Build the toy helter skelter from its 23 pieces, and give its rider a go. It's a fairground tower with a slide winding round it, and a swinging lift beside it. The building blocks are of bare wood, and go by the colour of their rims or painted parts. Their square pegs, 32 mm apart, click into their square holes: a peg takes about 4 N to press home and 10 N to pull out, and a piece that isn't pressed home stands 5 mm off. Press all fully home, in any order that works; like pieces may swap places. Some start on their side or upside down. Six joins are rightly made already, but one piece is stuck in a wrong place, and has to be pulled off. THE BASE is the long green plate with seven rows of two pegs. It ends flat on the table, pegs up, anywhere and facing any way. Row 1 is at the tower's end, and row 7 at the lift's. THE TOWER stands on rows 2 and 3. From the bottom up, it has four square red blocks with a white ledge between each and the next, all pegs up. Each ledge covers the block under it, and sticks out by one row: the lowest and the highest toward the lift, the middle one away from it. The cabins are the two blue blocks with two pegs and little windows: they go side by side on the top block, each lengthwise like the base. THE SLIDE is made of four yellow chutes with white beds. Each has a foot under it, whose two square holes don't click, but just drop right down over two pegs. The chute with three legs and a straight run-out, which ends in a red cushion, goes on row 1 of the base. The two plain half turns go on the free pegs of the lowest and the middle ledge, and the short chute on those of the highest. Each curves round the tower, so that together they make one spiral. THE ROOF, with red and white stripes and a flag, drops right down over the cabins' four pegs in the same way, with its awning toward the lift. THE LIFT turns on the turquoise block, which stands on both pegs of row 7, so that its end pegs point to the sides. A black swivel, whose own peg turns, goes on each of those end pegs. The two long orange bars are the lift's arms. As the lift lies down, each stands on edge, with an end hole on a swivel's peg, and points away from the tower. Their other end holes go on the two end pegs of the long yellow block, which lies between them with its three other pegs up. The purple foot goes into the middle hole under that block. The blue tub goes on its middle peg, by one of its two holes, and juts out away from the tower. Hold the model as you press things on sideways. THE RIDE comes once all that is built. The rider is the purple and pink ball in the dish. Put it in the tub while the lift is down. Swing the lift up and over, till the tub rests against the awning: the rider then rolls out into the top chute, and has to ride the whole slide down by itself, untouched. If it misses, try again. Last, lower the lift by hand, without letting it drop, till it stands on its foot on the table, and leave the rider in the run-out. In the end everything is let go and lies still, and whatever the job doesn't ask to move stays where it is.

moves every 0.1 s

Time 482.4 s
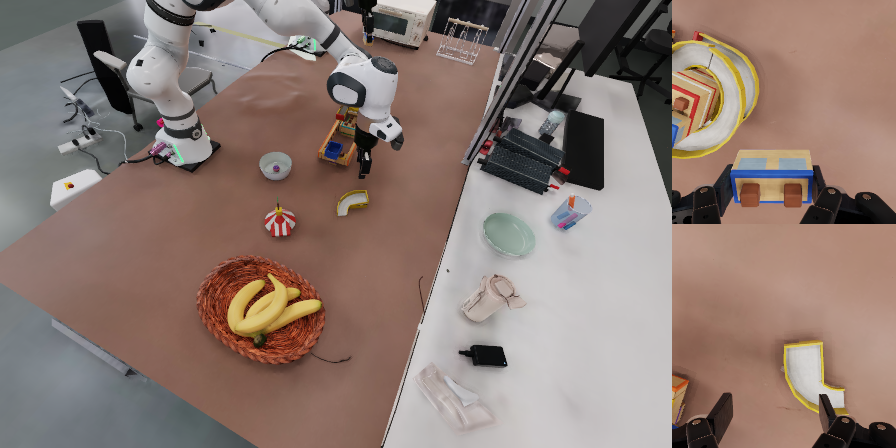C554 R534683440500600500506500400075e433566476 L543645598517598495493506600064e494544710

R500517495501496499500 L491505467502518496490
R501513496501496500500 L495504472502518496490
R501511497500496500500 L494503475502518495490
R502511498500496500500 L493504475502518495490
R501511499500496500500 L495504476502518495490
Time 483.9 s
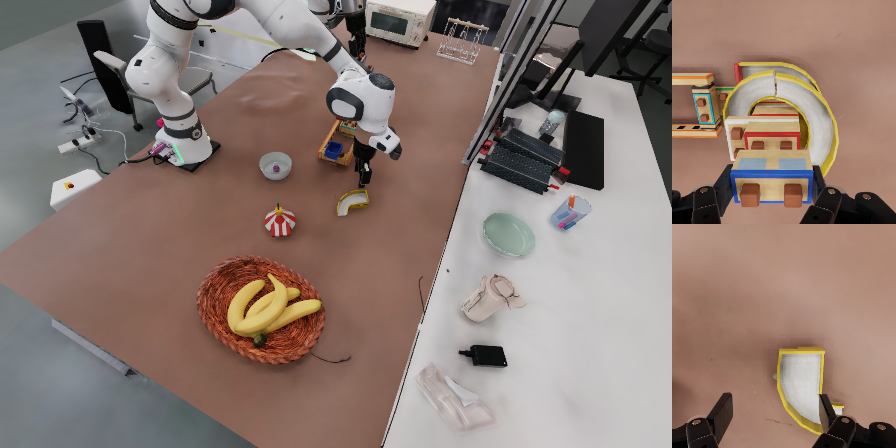C554 R534691438500600500515500401075e436569474 L535653565524597492533500594064e496553683

L501507498
L502509497
L503508497
L503507497
L503506497
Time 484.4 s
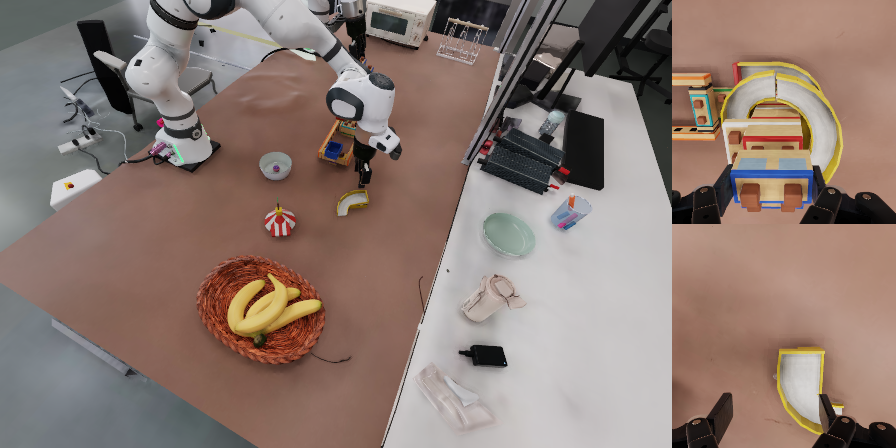C554 R534691438500600500515500401075e436569474 L535656565524597492533500594064e497554681

L502504498
L502501499
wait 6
L500502499
L500503497
L500504497
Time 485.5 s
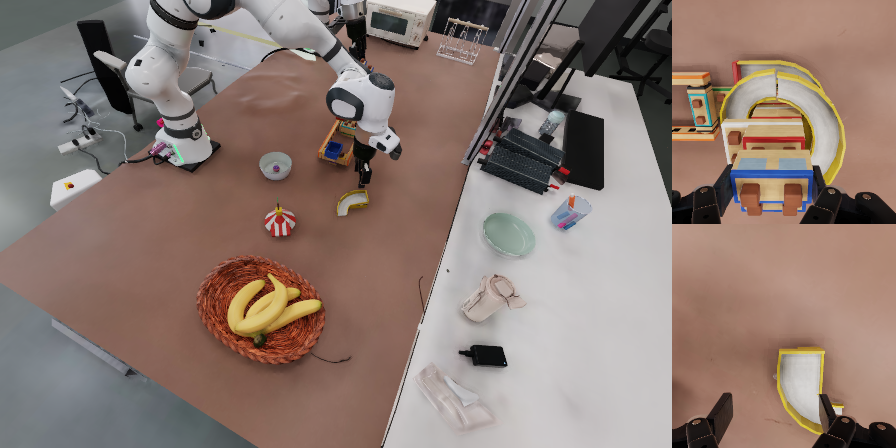C554 R534691438500600500515500401075e436569474 L536658564524597492533499594064e497555680

L500504498
L500504500
L500504500
L500504500
L500504499
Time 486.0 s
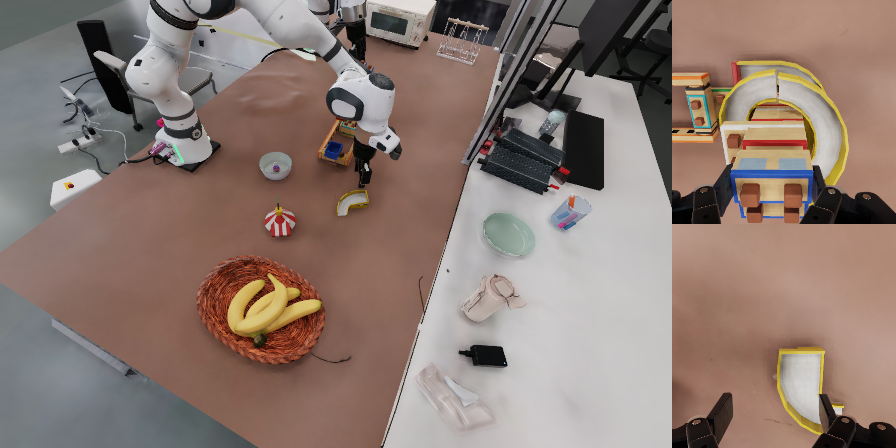C554 R534691438500600500515500401075e436569474 L536659564524597492533499594064e497555680

L500505500
L500506500
L500507501
L499508501
L499510502
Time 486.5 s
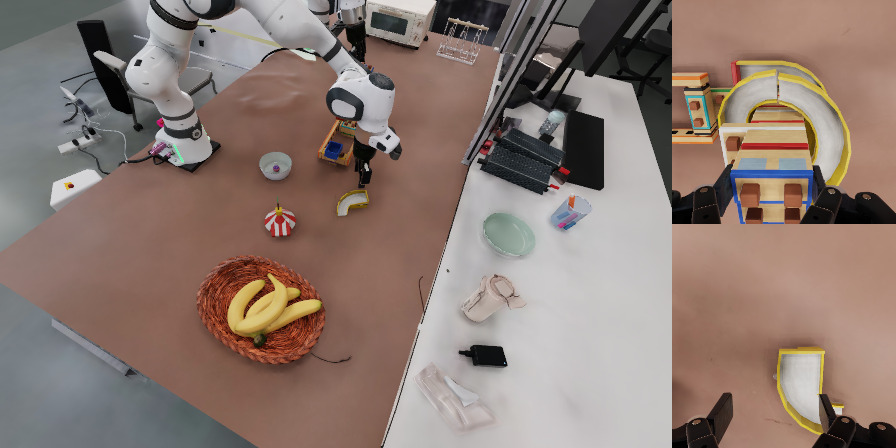C554 R534691438500600500515500401075e436569474 L536661563524597492533500594064e497555679

L499512503
L499511503
L499509503
L499509503
L499505501
L500501500
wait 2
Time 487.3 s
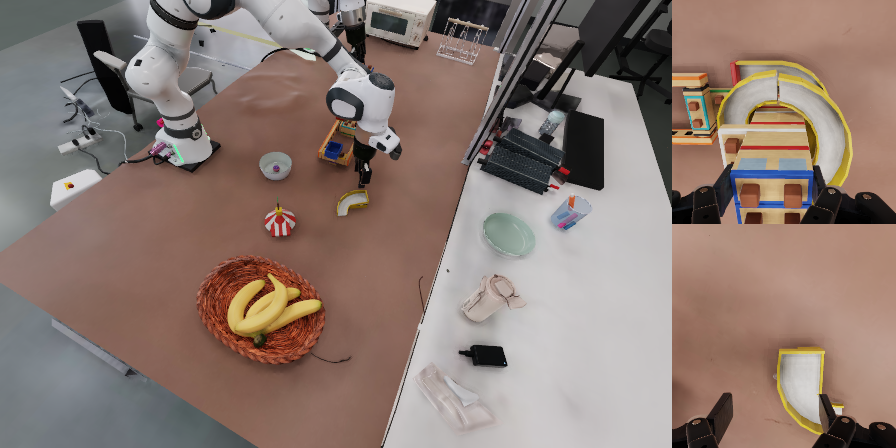C554 R534691438500600500515500401075e436570474 L536662563524597492533500594064e497556679

hold
hold
R501512500500500499460
R501522500500500499460
R501527500500500499460
R502515500500500500460
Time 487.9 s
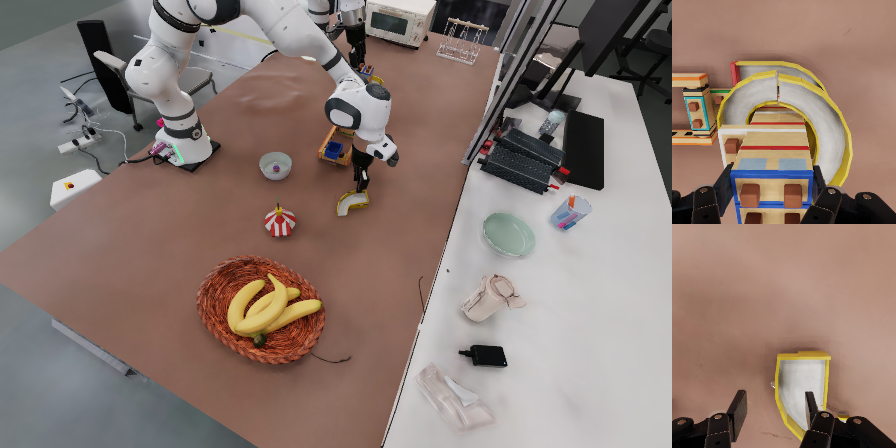C554 R534698438500600500515499401053e438572474 L536662563524597492533500594064e497556679

R502507500501500500468
R501508500501500500478
R500513500500500500487
R502512500
R502508501
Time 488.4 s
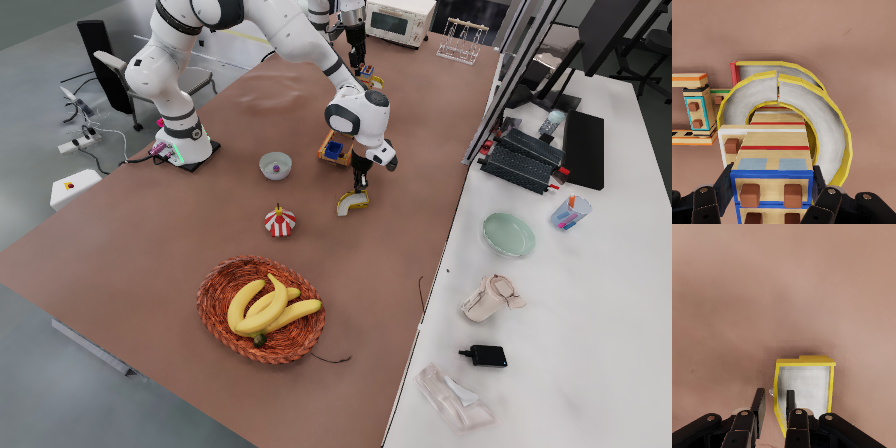C554 R534703438501600500515499401021e440574473 L536662563524597492533500594064e497556679

R501507500
R501508500
R501509500
R502505500
R502502500
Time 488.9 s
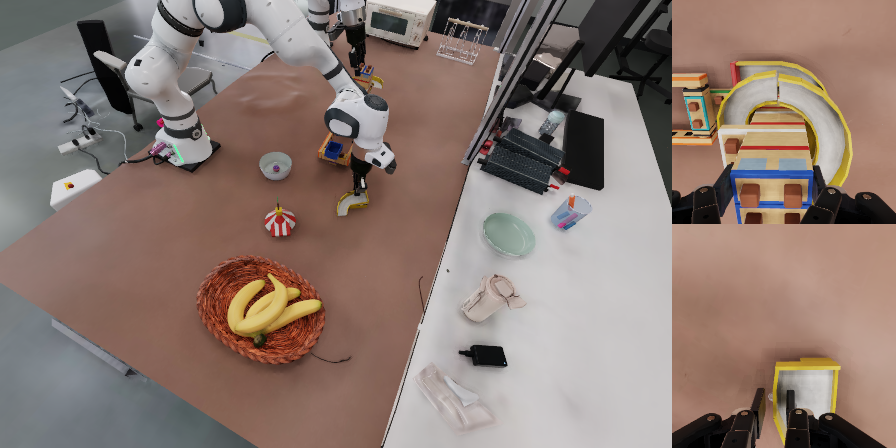C554 R534706438500600499515499401021e441576473 L536662563524597492533500594064e497556679

hold
hold
hold
hold
R500500500501500500479
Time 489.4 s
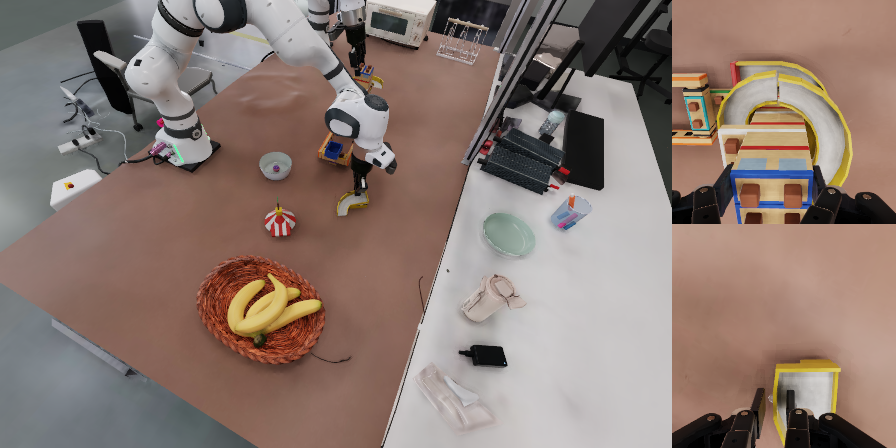C554 R534706438501600500515500401020e441576473 L536662563524597492533500594064e497556679

R500500500501500500479
R500500500500500500482
R500500500500500500491
hold
hold
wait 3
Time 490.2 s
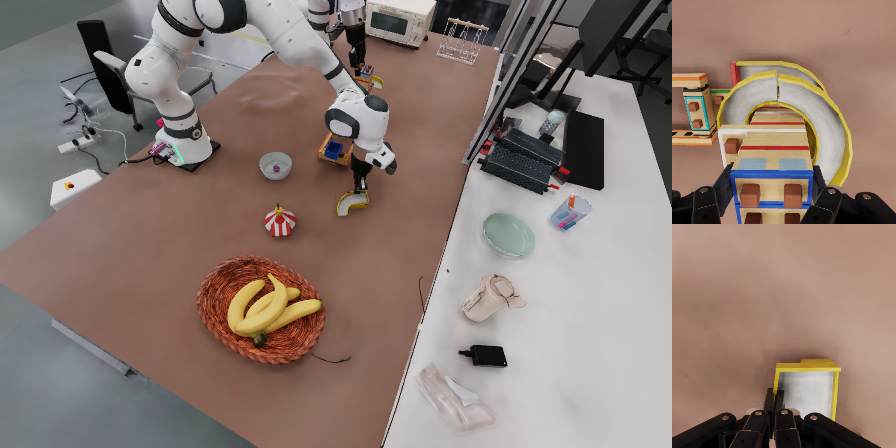C554 R534706438501600500515500401003e441575473 L536662563524597492533500594064e497556679

R500487507500498500498 L500501500501500500514
R500473514500495500498 L500501500501500500511
R499469516500495500498 L500501500500500500512
R497476521500489501498 L500499499499500500506
R497486525499483501498 L500498501
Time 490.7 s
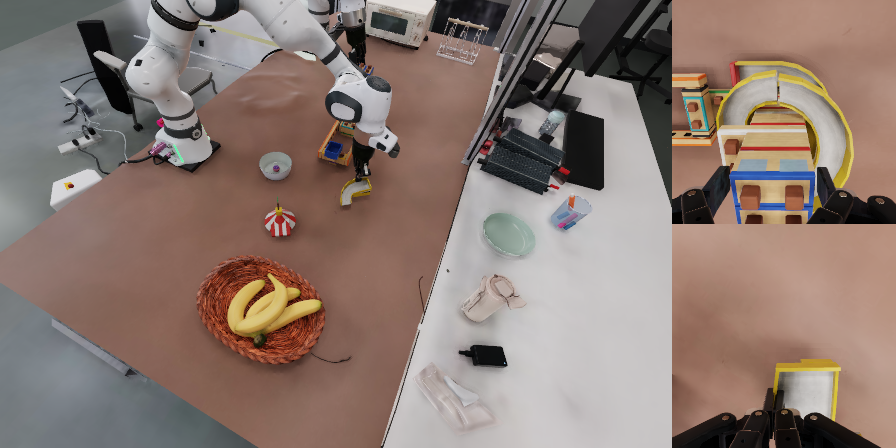C554 R534696446500600500529500404003e436570475 L536662563524597492533499594076e497556679

R499491522500489500498 L499499501
R498490517500492500498 L496485503
R497492513500490500498 L494471506
R498490521500488500498 L493461509
R499491517500492500498 L495476506
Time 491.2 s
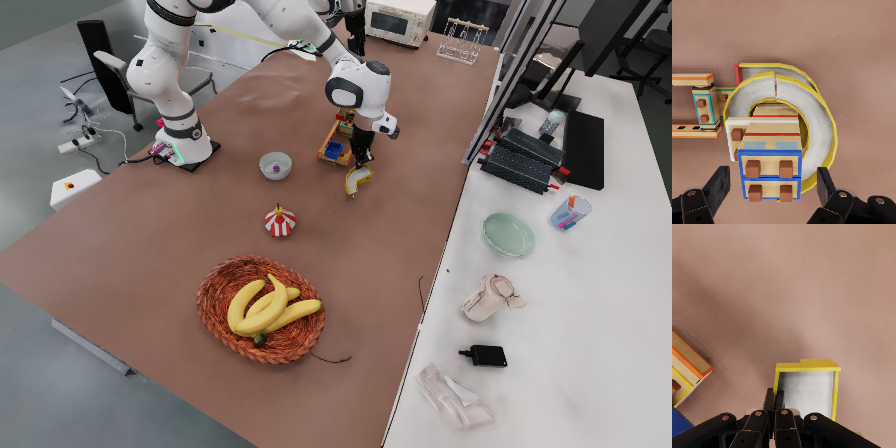C554 R534691455500600500546500411003e434566478 L534652566524597492533499595076e496553684

R498492513500493500498 L505493515500498501500
R498492515500490500498 L513500526500495502500
R498489524500487500498 L517496535499494502500
R498492516500492501498 L509495522498496502500
R498493513500493501497 L507500519499496502500
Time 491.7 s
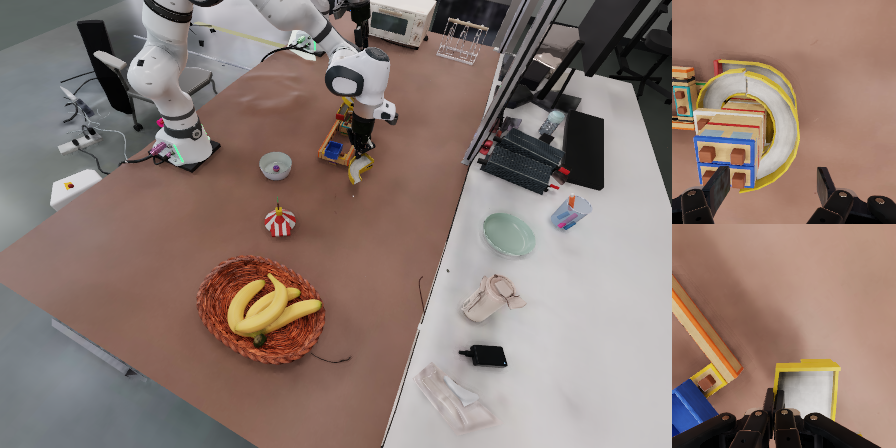C554 R533687464500600500561500421003e431564481 L539649578522597493525501597076e496548694

R499492514500490500497 L513502524499494502500
R500489523500488500497 L518500533499493502500
R498492516500492500497 L511498523498496501500
R498493513500492500497 L509501521499496501500
R498492515500489500497 L512502525499495502500
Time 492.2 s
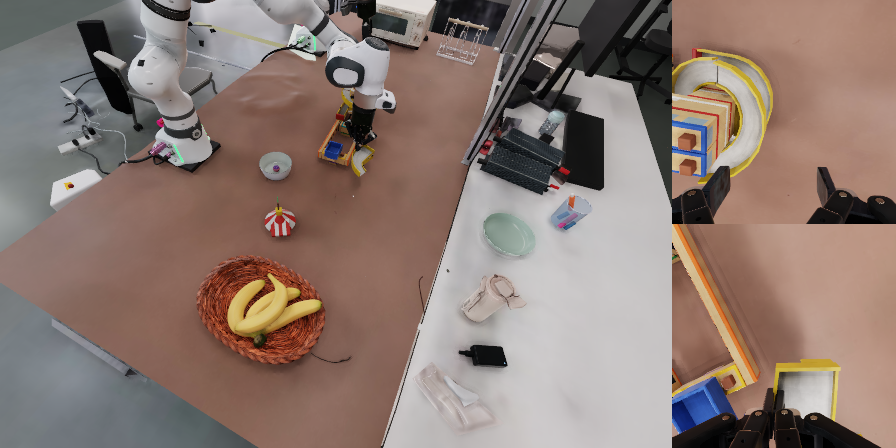C554 R533684471500600500573500431003e429562482 L544649589520598494516503599076e495546701

R499489523500488500497 L518500534499494503500
R498492516500492500497 L511498523499496502500
R498493513500492500497 L509500520499496501500
R498492515500489500497 L511501523499494501500
R498489523501488500497 L517500534499493502500
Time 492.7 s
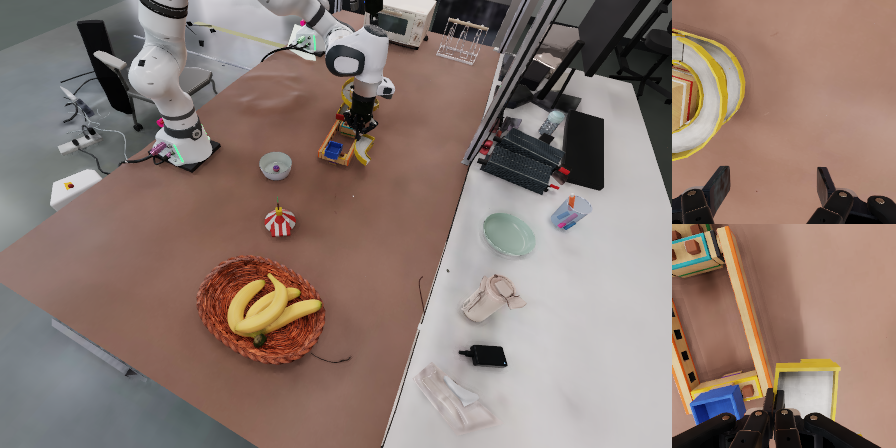C554 R533679482500600500586500449003e426560484 L552649605517598495504504600076e494544711

R498492516500493501497 L511499523499496502500
R498492514500491501497 L509500519499495502500
R499490520500487500497 L512501523499493502500
R499489524500488500497 L515500529499493502500
R498487525500486500497 L513499529499493503500
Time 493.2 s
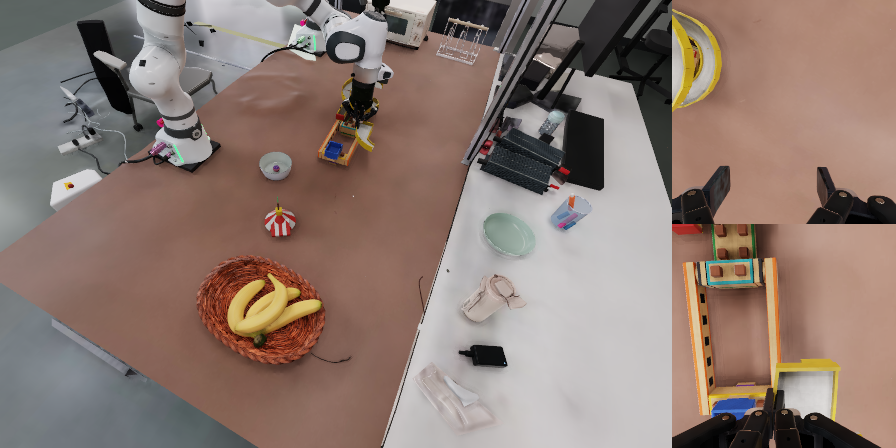C554 R532675492500600500595500468003e424558486 L559649619514599495492506599076e493543719

R498487527500483501497 L513500528500491503500
R499489521500489500497 L510500520500494502500
R498489521500489500497 L509499518499493502500
R499489522500483500497 L508500520499490503500
R498486530500481501497 L514501527500489503500
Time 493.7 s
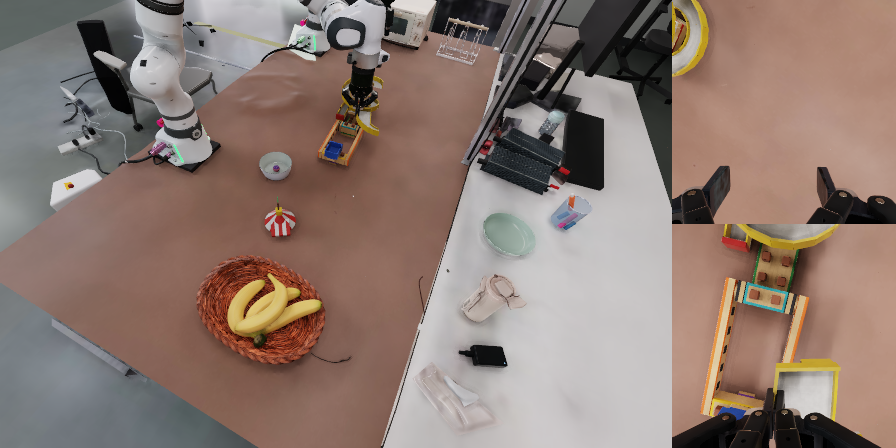C554 R532669505500600500600500496003e423557488 L564649631510599497475506597076e491543724

R498485529500481501497 L511500524500490503500
R499487523500481500497 L508500519500489503500
R499489522500481500497 L508501517500489503500
R498489522500481501497 L508500516500489503500
R499489521500481501497 L506500514500489503500
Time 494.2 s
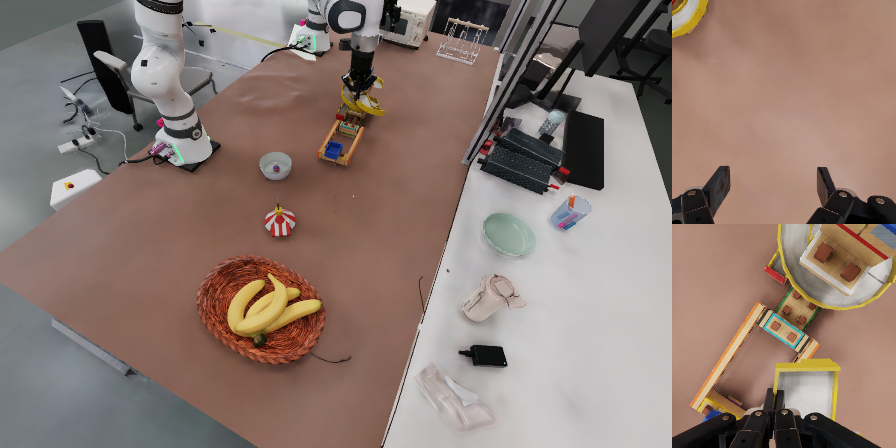C554 R531663518499600500595501532003e422557491 L569650640505600498455504589076e491543727

R500491518501481500497 L506500512500489503500
R499492518501481500497 L506500512501489503500
R499493517500481501497 L505500510501489503500
R499492515500481501497 L505500509501489503500
R500494515500481500497 L503501504500494502500
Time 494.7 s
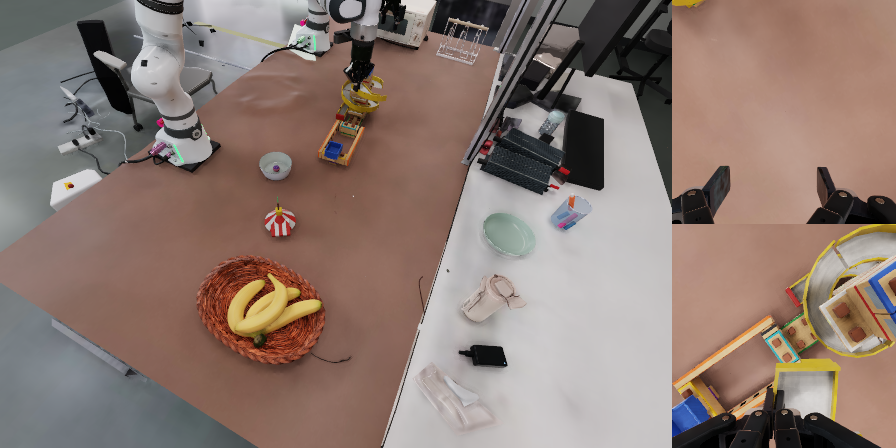C554 R531659527498600500577501563003e422557492 L571650646500600500439500579076e491543727

R500495514500481500497 L502500501
R500495513500481500497
R500495513501481501497
R500497511501481501497
R501498511501481501497
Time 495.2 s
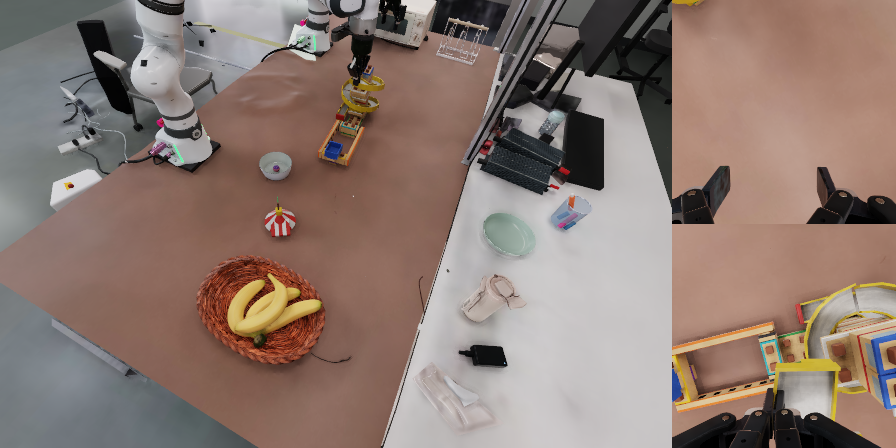C554 R531657534498600500550501587003e422557493 L571650646499600500438500579076e491543726

R501499511500481500497
R500500510500481500497
R500503508500489500497
R502505505
R503506504
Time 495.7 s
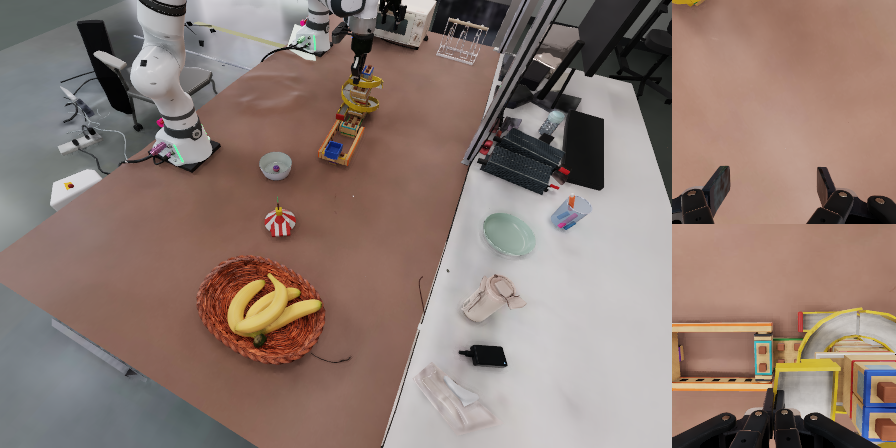C554 R531658537498600500532501595003e424559493 L571650646499600500438500579076e491543726

R502506505
R501505505
R501505505
R501503504
R501501502
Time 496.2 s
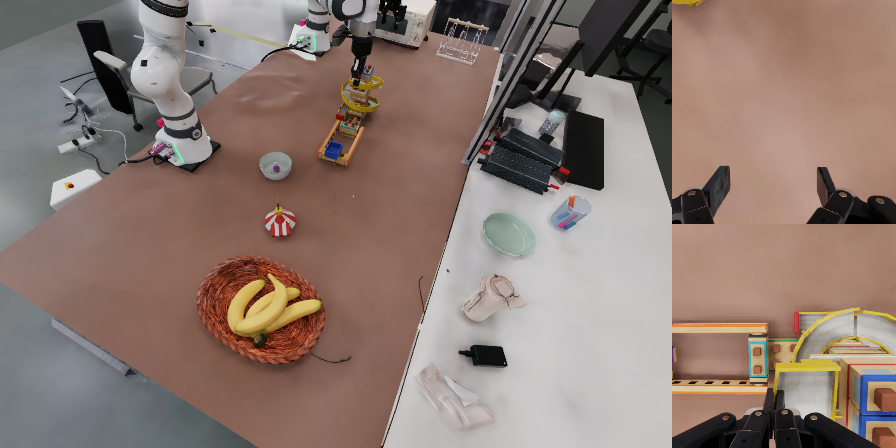C554 R531661539498600500532501595003e425560494 L571650646499600499438500579076e491543726

hold
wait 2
R502501503
R504501505
R505502507499501500497
R504502506
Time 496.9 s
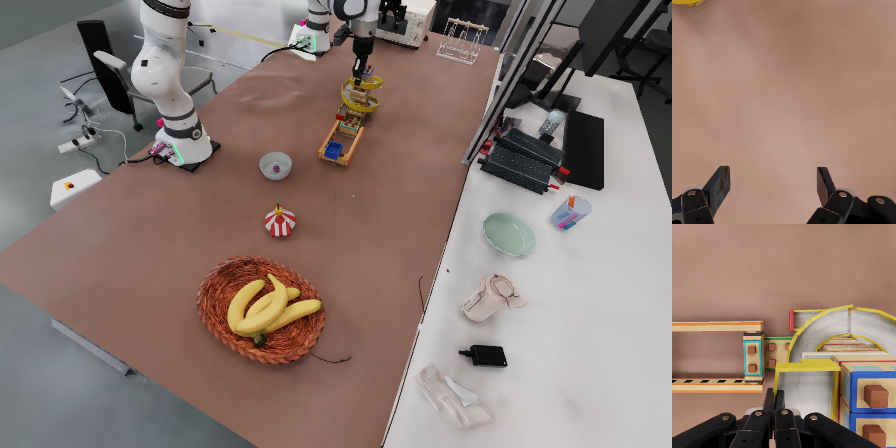C554 R533661541498600499532501595003e427561495 L571650646499600499438500579076e491543726

R503501504
R501501501
hold
R499502500
R500502500
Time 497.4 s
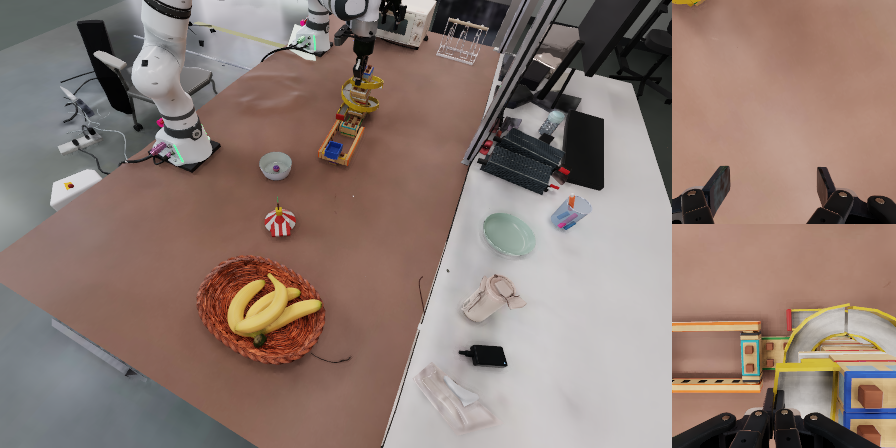C554 R533662542498600499532502595003e427562495 L571650646499600499438500579076e491543726

R500503500
R500503500
R500503500
R500504500
R501504499
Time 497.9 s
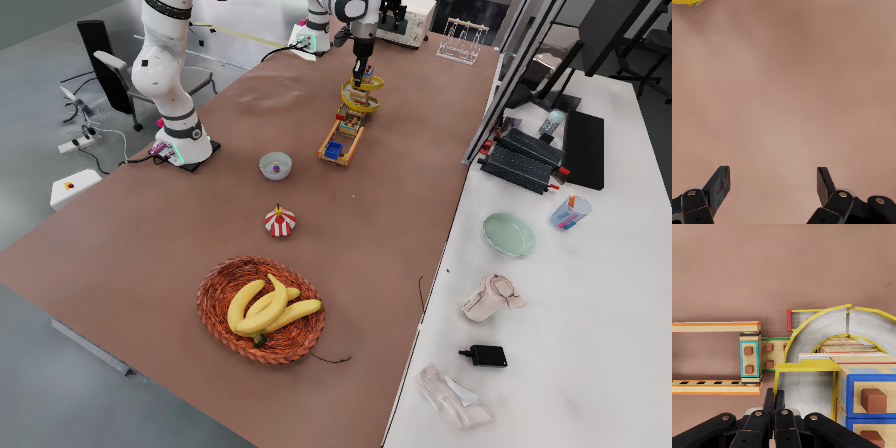C554 R533663542498600499532502595003e428562495 L571650646499600499438500579076e491543726

R500504499
R500504500
R500505500
R500505500
R500505500
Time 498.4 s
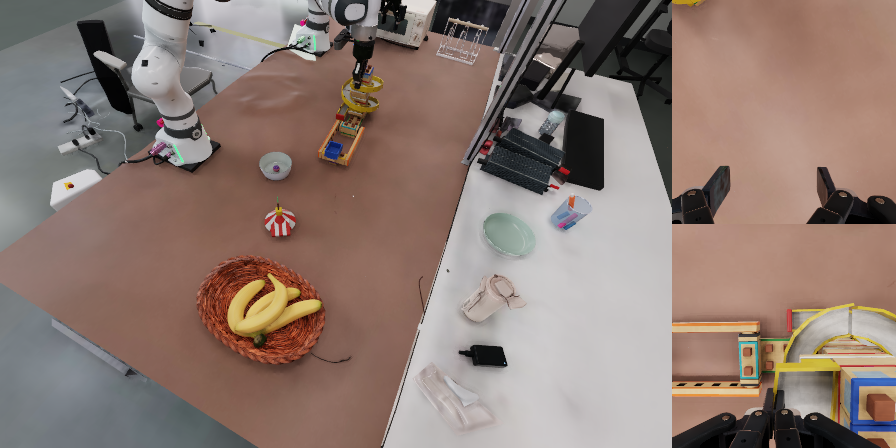C554 R533665542498600499532502595003e428563495 L571650646499600499438500579076e491543726

R500503500
R500503500
R500503500
R500503500
R500503500
R500503500
R500503500
R500503500
R500503500
R500502500
hold
R500502500500500500514
R500501500500500500511
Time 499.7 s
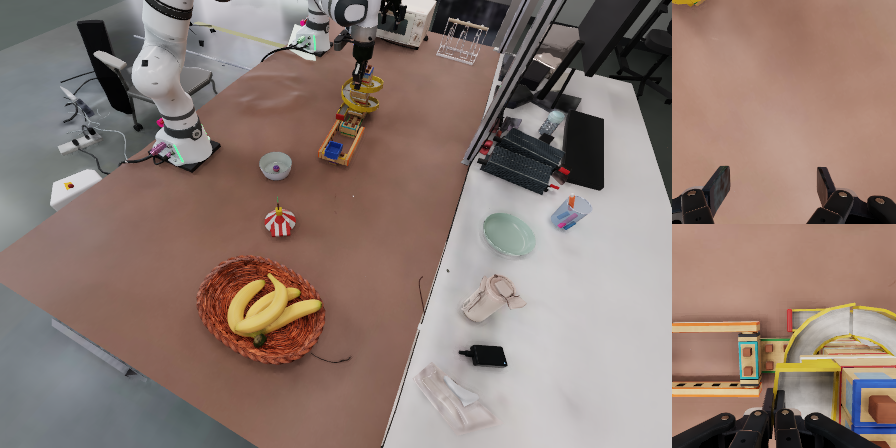C554 R533666542498600499532502595009e428562495 L571650646499600499438500579076e491543726

R500502500500500500510
hold
R496479491500501500500
R492459483500502500500
R485461473500504501500
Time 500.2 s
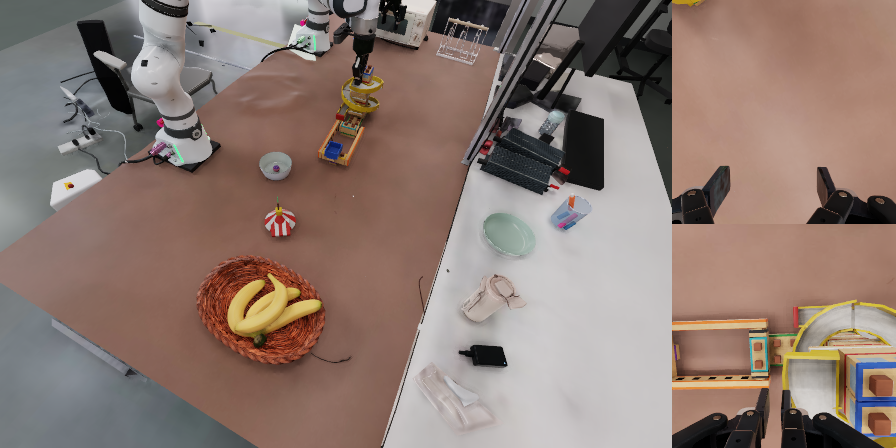C554 R533659538499600498534502594014e425560494 L571650646499600499438500579076e491543726

R482481471501504501500
R483498470501504500500
R489497480501503500500
R487492480500503500500
R485497477501504500500
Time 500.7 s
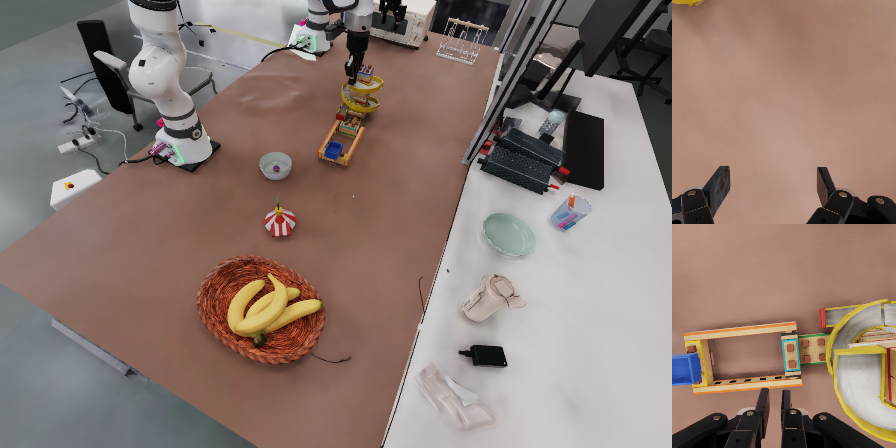C554 R525652524498600498542502591014e414553490 L571650646499600499438500579076e491543726

R482498466501505500500
R488497478
R488498481500503500500
R486501477500504500500
R482500466500505500500
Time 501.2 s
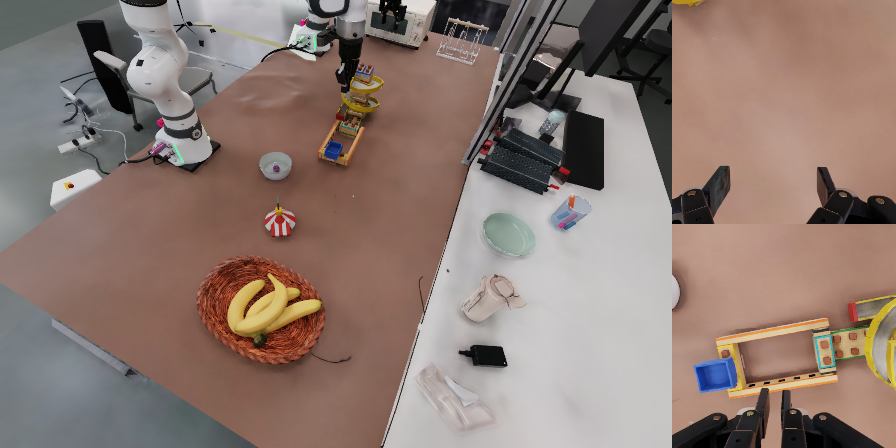C554 R518651509498600498549502587014e406548488 L571650646499600499438500579076e491543726

R488499478
R489500481501503500500
R486501476501504500500
R482500466501504499500
R487499479501503499500
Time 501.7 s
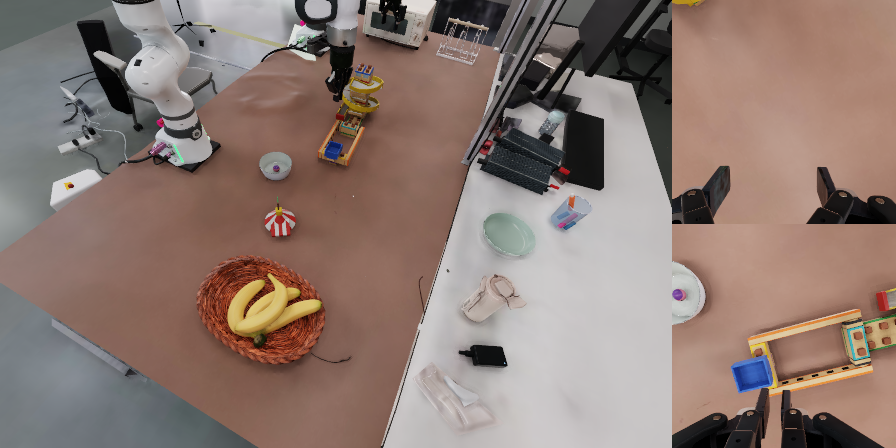C554 R512651495499600499555502584014e398546486 L571650646499600499438500579076e491543726

R488501482500503500500
R487501476500504500500
R483500465500505500500
R488499477
R488500482501502500500
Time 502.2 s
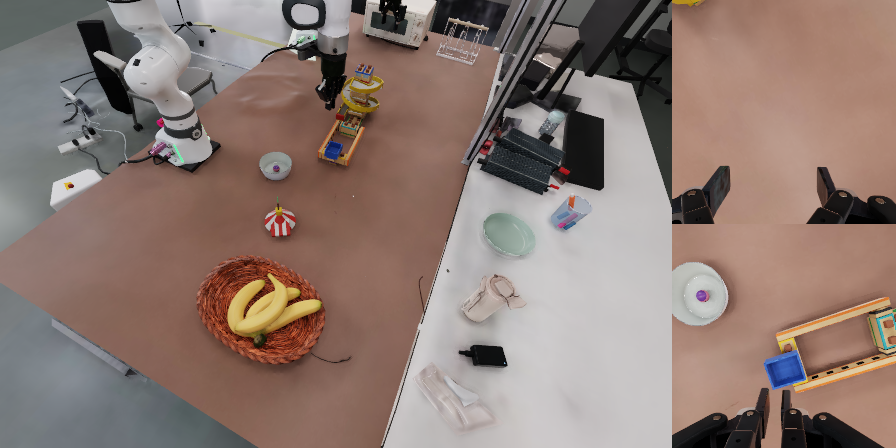C554 R506651482499600499560502580014e391544485 L571650646499600499438500579076e491543726

R487501477501504500500
R482500466501505500500
R488499478
R489500482500503499500
R487500477500504499500
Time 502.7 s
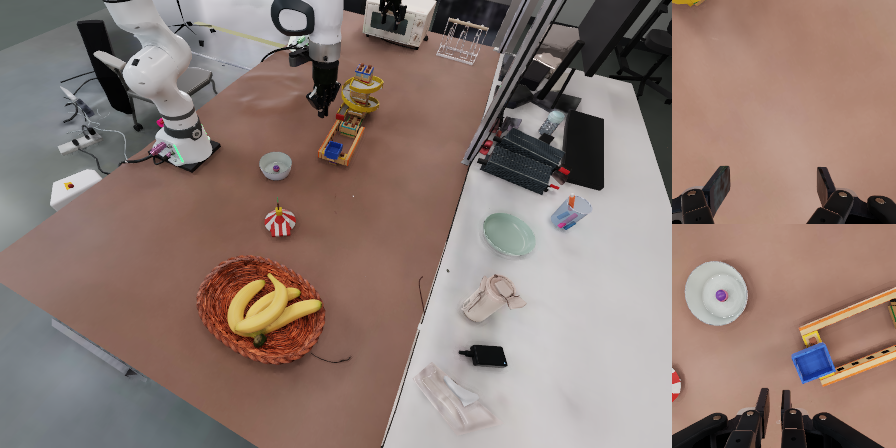C554 R499651469499600499566501575014e387543484 L571650646499600499438500579076e491543726

R482501466500505500500
R488500477
R490500480500502500500
R486500475500504500500
R481500465500505500500
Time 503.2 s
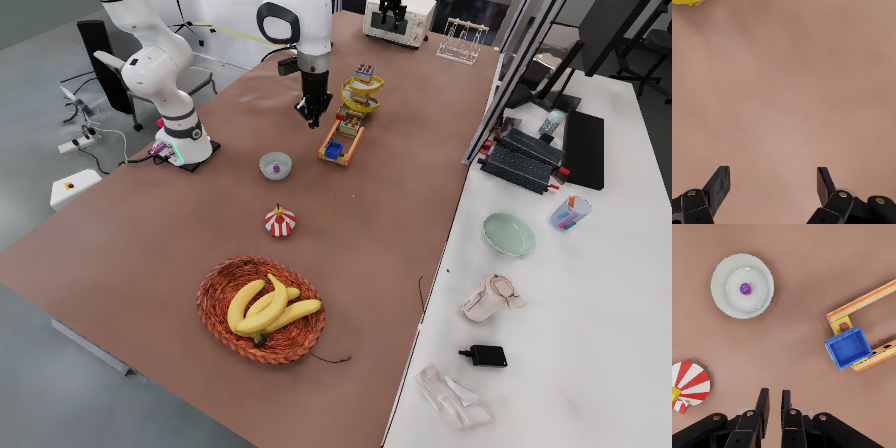C554 R492651454499600500572501570014e382543483 L571650646499600499438500579076e491543726

R488500478
R490500481500502500500
R487500475500504500500
R482500465500505500500
R488499478
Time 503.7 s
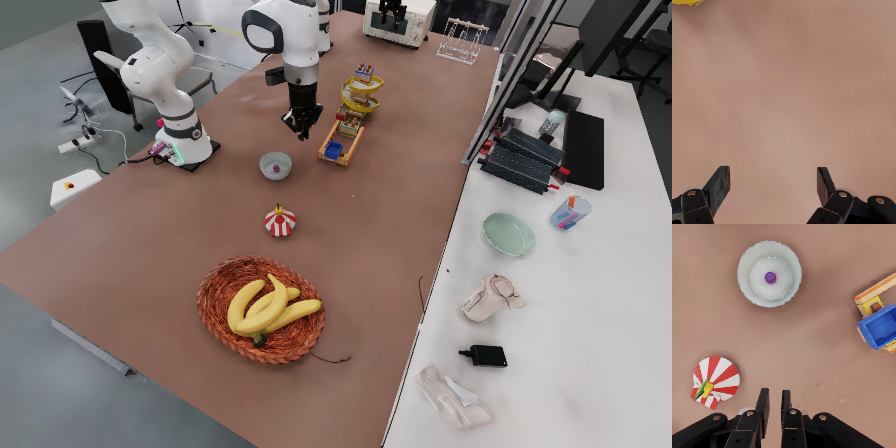C554 R486651440499600500576501565014e380543482 L571650646499600499438500579076e491543726

R490500481500503500500
R487502475500505500500
R482502465500505500500
R489502479
R491505483499503500500
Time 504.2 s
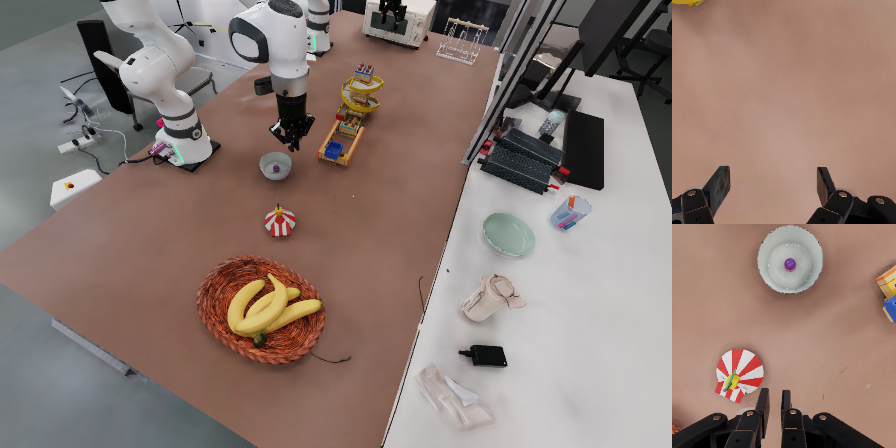C554 R480652428499600500581501559014e379543480 L571650646499600499438500579076e491543726

R488509477499505500500
R486510472500505500500
R488514474500505499500
R491517478500506499500
R493514485500504500500
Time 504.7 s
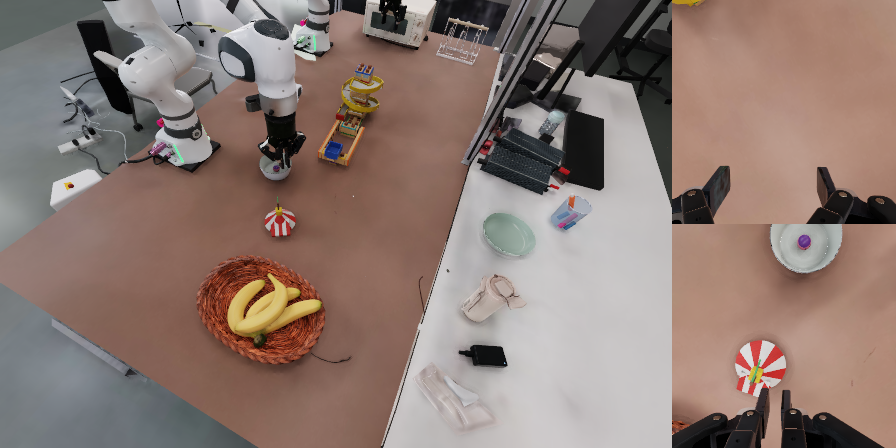C554 R473659415499600499586501550014e381543477 L571650646499600499438500579076e491543726

R494514486501504500500
R495516487500506500500
R492522483500508500500
R493523485500508500500
R496518489500509499500
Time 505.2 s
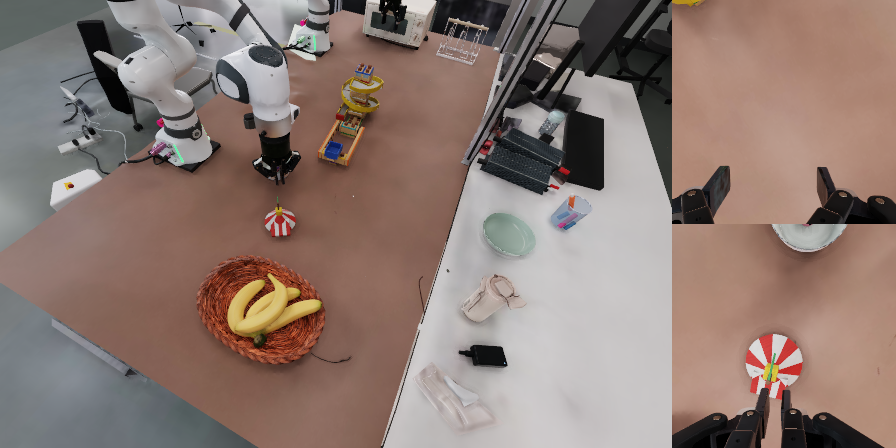C554 R470668408499600500592501539014e387544474 L571650646499600499438500579076e491543726

R496516490500509499500
R496515491500507500500
R497512494501506500500
R499507496501504500500
R499505497500504499500
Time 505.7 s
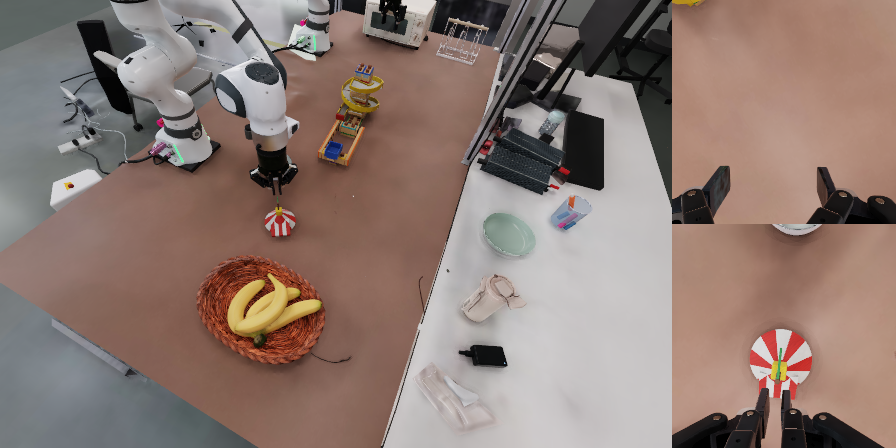C554 R468674405499600500596501528014e391545472 L571650646499600499438500579076e491543726

R500506498500504499500
R499508498500505500500
R499508498500505500500
R500507497500505500500
R499507498501505500500
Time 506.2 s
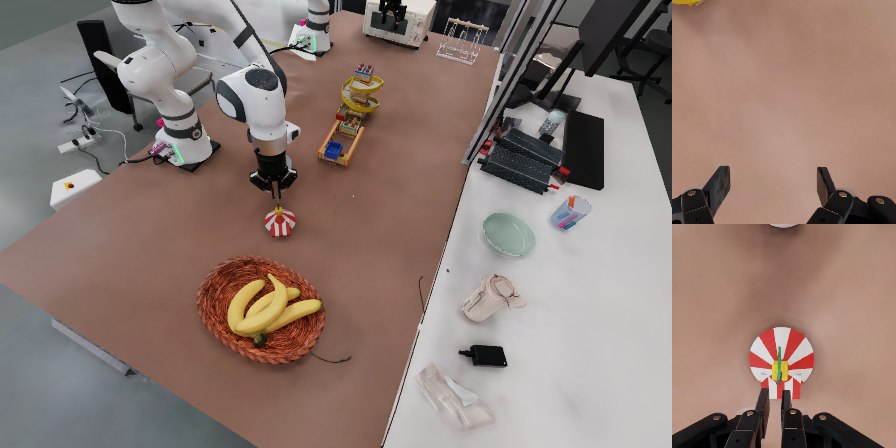C554 R468677404500600500598500519014e393545471 L571650646499600499438500579076e491543726

R500505499
hold
hold
hold
hold
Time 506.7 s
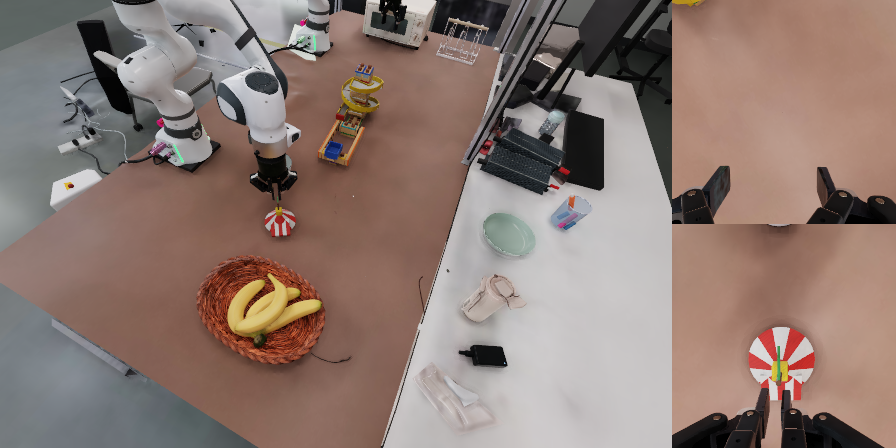C554 R468678403500600500598500517014e394546470 L571650646499600499438500579076e491543726

hold
hold
hold
R500515501500500500524
R500527502500501500524
R501532502499501499521
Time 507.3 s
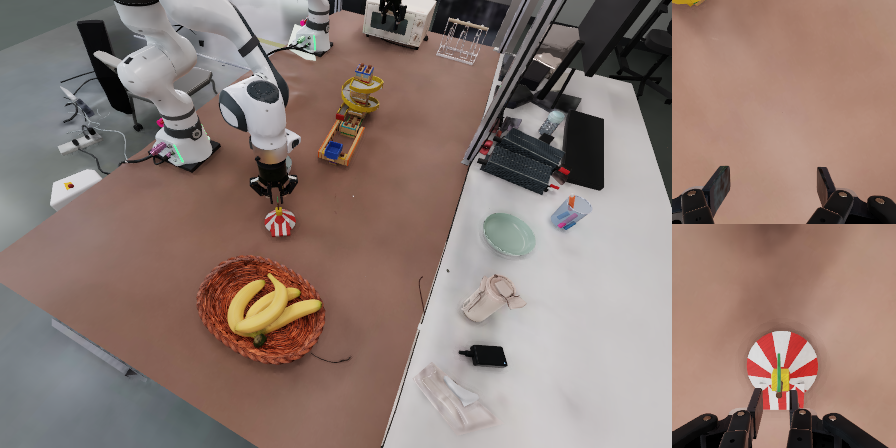C554 R467683404499600501599501517026e397547469 L571650646499600499438500579076e491543726

R502517501499500499512
R501510501
R500511500
R500516499
R502513499
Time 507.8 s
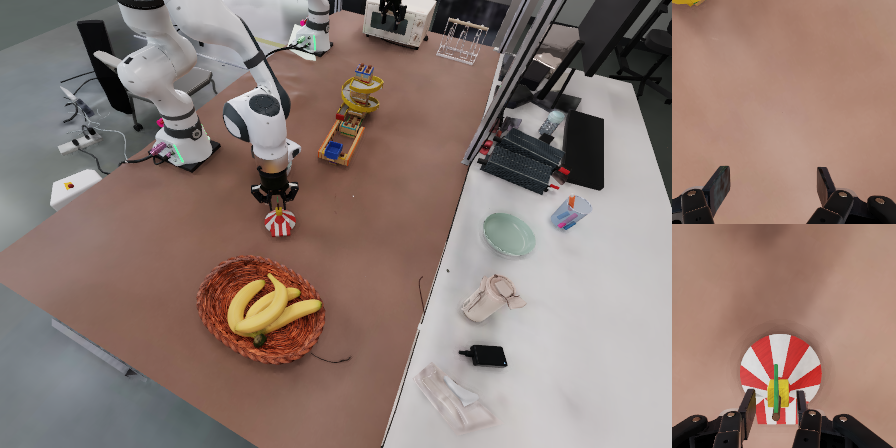C554 R468692404500600501599500517038e403549466 L571650646499600499438500579076e491543726

R502508500
R501507500
R500508499
R500509499
R501508499
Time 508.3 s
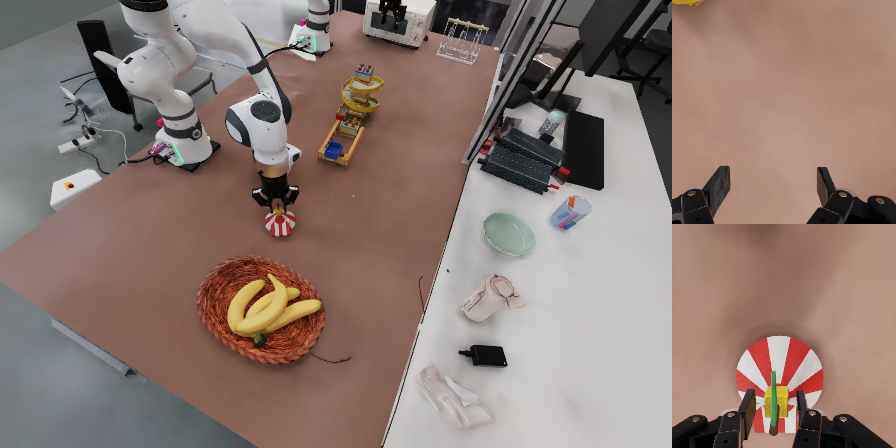C554 R468696404500600501599500517038e405550465 L571650646499600499438500579076e491543726

R501505499
R501502499
hold
hold
hold
R500500500500500500462
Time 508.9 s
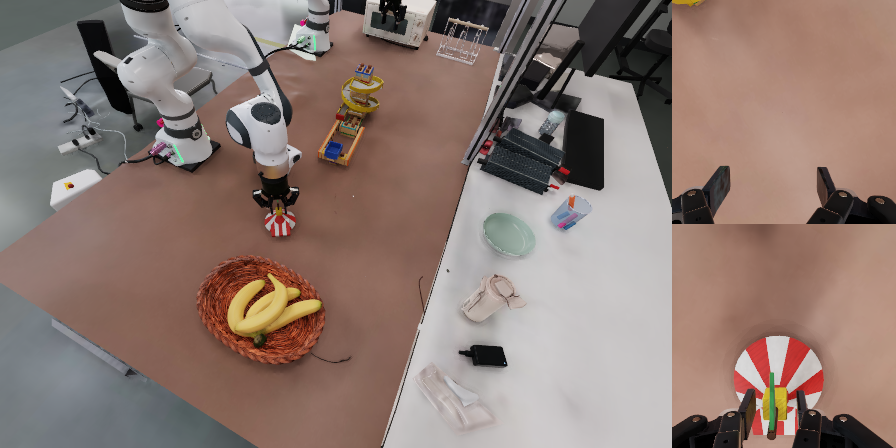C554 R468697404500600500599500517038e406551465 L571650646499600499438500579076e491543726

R500499500500500500462
R500499500500500500465
R500499500500500500475
R500500500500500500480
R500500500500500500480
R503478507500501500480
